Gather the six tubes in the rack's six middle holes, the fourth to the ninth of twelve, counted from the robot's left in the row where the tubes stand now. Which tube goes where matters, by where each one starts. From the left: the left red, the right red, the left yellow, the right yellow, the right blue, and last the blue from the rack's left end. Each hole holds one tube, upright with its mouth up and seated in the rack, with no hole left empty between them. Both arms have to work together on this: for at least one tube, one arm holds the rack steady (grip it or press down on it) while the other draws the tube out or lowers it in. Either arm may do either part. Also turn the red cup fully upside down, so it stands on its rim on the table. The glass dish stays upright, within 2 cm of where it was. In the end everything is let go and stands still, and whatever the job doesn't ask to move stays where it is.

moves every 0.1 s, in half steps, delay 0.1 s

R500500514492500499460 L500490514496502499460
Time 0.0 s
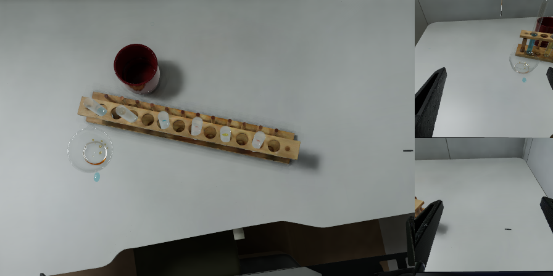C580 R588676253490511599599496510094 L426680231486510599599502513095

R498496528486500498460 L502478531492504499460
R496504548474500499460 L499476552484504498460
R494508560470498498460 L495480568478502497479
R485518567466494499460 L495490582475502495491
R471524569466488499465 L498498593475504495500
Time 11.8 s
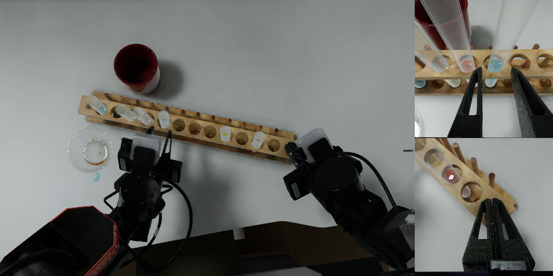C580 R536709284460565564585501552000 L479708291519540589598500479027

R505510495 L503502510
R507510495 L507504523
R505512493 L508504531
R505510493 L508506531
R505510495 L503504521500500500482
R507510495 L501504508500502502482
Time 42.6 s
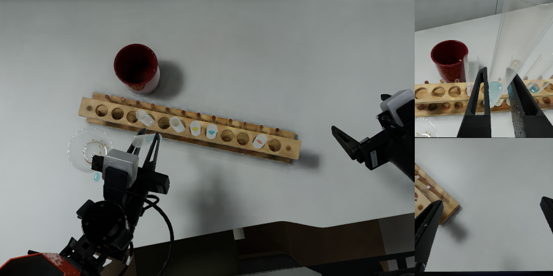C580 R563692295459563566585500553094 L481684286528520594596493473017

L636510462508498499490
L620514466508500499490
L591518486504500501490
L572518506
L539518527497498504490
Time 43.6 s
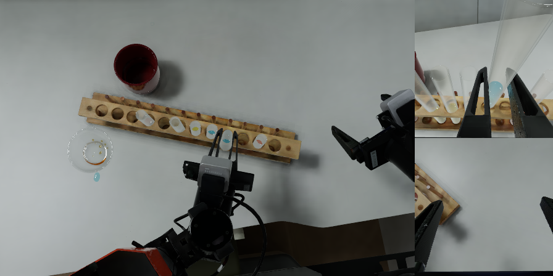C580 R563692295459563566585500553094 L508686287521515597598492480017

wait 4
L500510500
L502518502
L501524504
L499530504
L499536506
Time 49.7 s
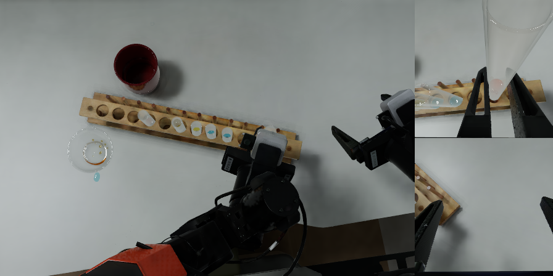C580 R563692295459563566585500553094 L524690288525545586596501471017

L500484502502500500490
L500496500
hold
hold
hold
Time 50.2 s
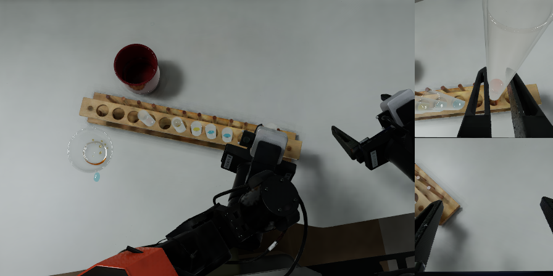C580 R563692295459563566585500553094 L524687288526544586596501471017

L500496500
hold
L491494481508500497490
L483490461515498496490
L458496440521494495490
L442494434527490494490
L417500460519490496490
L405504489508494499490
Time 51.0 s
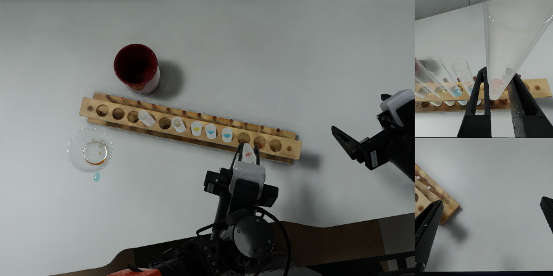C580 R563692295459563566585500553094 L515685280521528594597502478017

L381498516504496499490
L365494528
L367494528502494500490
L377492526502492500490
L409496532
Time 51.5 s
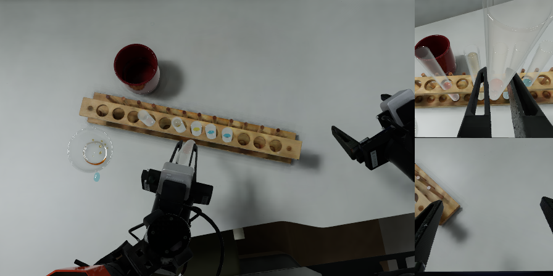C580 R563692295459563566585500553094 L490686282520526594597503478017

L432502541
L464506544
L482510544
L494510527
L496506512
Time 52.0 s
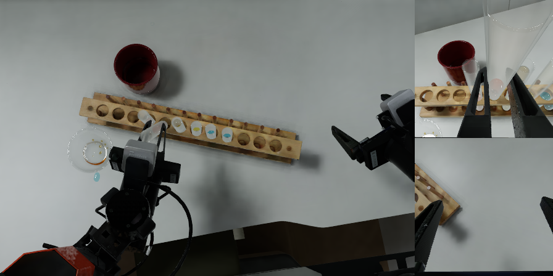C580 R563692295459563566585500553094 L480686291519525595598503480017

L498504502
hold
hold
L502510502498502500490
L503518504
L503526506
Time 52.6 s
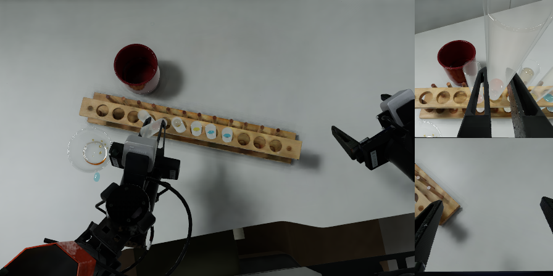C580 R563692295459563566585500553094 L480687292519525595598503480017

L501528506
L501536506496502501490
L501540506
L499548508491500505490
L501552510487498504490
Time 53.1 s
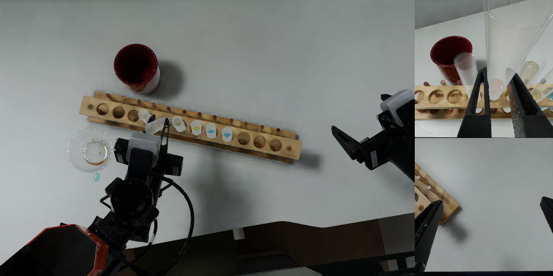C580 R563692295459563566585500553094 L481692293520526595598502479017

L500552512483498504490
L502550514481500504490
L500546512481500504490
L501540510483498504490
L499532506488498502490
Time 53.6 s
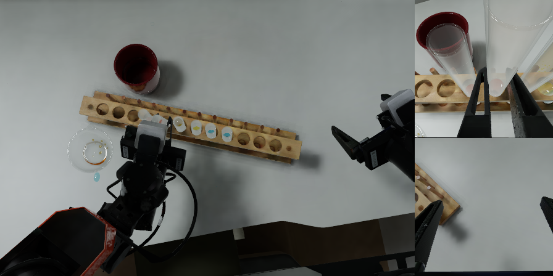C580 R563692295459563566585500553094 L481704296518539590598504479017

L501528504492500501490
L500518502
L498510502
hold
hold
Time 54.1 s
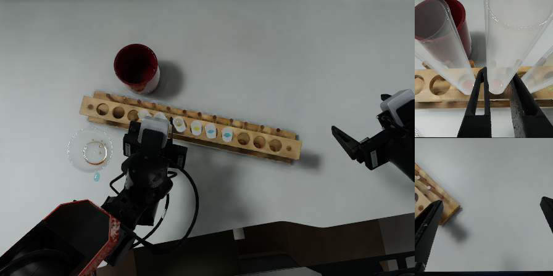C580 R563692295459563566585500553094 L481708297518543588598504479017

hold
hold
L500500500498500500514
L500500500498500500510
L498496484500506500507
L495492465502512498500
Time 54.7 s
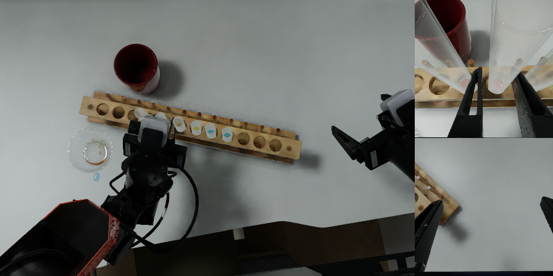C580 R563692295459563566585500553094 L481708297518544588598503478026

L486490452500512500500
L483492449497508504500
L466486471493510505540
L449484489489514507540
L408474508483514510540
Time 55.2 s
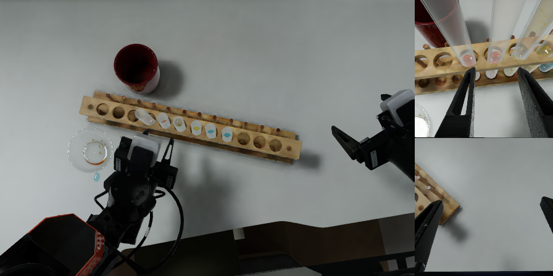C580 R563692295459563566585500553094 L479707289526546585595503469039

L385468515478518511536
L382458535480514511524
L393454548485512510511
L422466570483518510500
L444482585478522511500
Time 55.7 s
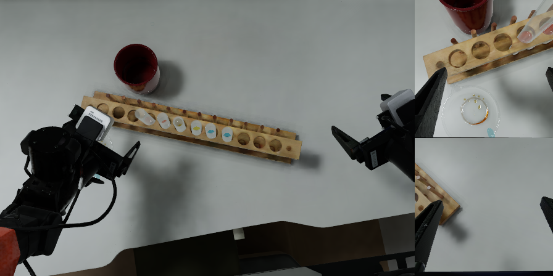C580 R563692295459563566585500553094 L458704292538567564585504447094

L483498593481522509500
L513516584481522508500
L538530566483518506500
L547538553487512504500
L554538534490510503500
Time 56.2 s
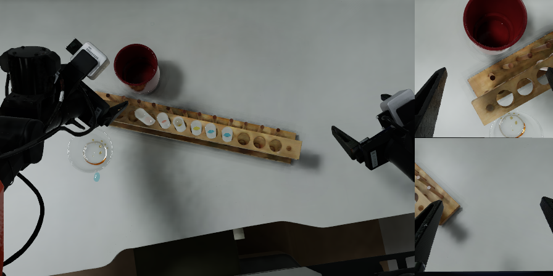C580 R563692295459563566585500553094 L457702311542576549575502433094

L552532521492510503500
L520522513494502503500
L491514509496496501500
L483508504
L488504500
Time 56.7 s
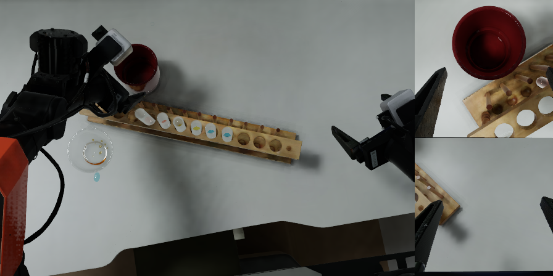C580 R563692295459563566585500553094 L463706316543578545572500431094

L496502499
hold
hold
hold
hold
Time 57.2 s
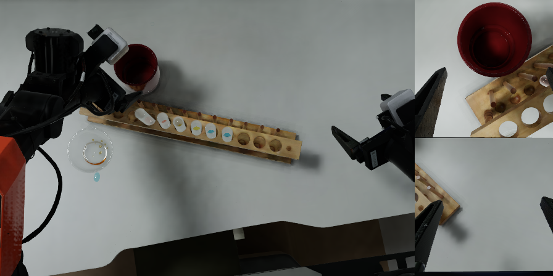C580 R563692295459563566585500553094 L461706316542579545573500432094

hold
hold
L514514504500502500500
L527528510500504500500
L530542516
L532548518
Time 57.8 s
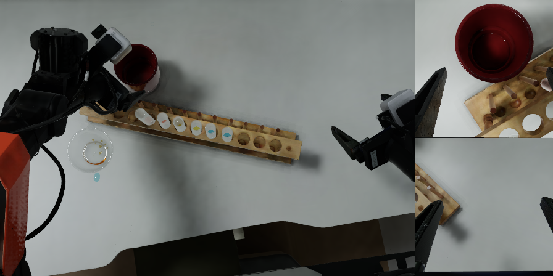C580 R563692295459563566585500553094 L463709317543579545573500431094

L528550520
L528548518
L524542515500502502493
L522538513500502502493
L507524509500500500470
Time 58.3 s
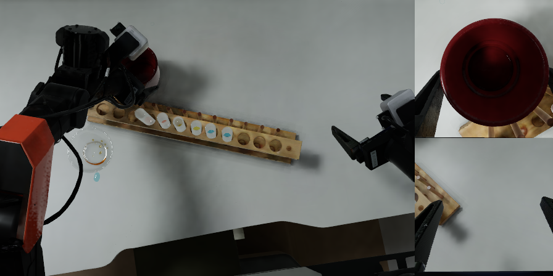C580 R563692295459563566585500553094 L468718322543579544572500431090

L493512507500498500474
L492504503500498500485
L494504501500498500485
R490494503495502507500 L494480501497494494485
R479488507490506515500 L494458501494490487490
